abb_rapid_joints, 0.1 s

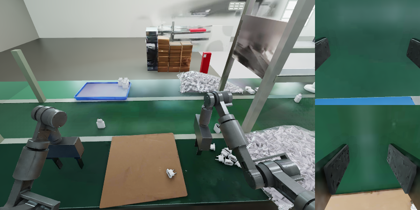R joints 156 -94 -103 -51 11 116 105, 577 -217 48, -1 -1 -100, -100 2 1, 46. L joints -118 -89 105 -108 -12 135 -22, 472 415 56, -1 -1 -100, 1 -100 1, 94. Torso joints 171. Base. Camera 57 1 710, 81 0 -58, 0 -100 0
T_ROB_R: MoveAbsJ [155.7,-93.6,-102.7,-50.8,10.9,116.4,104.6], vmax, fine, tool0;
T_ROB_R: g_MoveTo 46.3;
T_ROB_L: MoveAbsJ [-118.0,-88.8,104.8,-107.9,-12.3,134.9,-21.7], vmax, fine, tool0;
T_ROB_L: g_MoveTo 93.7;
Set_torso [171.0];
Set_base [0.0,0.0,0.0];

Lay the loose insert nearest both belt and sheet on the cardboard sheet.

T_ROB_R: MoveAbsJ [158.5,-88.1,-97.4,-44.9,7.7,113.1,107.6], vmax, fine, tool0;
T_ROB_R: g_MoveTo 46.0;
Set_base [0.1,0.0,-0.2];
